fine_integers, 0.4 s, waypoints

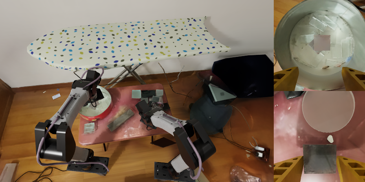R 265 -91 28, 35 -10 -93, -38 -93 -5, 48. L 319 257 148, 32 24 -92, 58 -82 -1, 63. Camera -98 -18 868, 57 3 -82, 8 -100 2
26546,-9123,2785,30011,-5989,5775,4769,31857,25730,14843,-28127,-8869,-5858,6257

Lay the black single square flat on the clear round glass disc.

30125,-10335,5940,30193,-6234,6961,4398,31862,25735,14850,-28188,-8811,-6023,6169
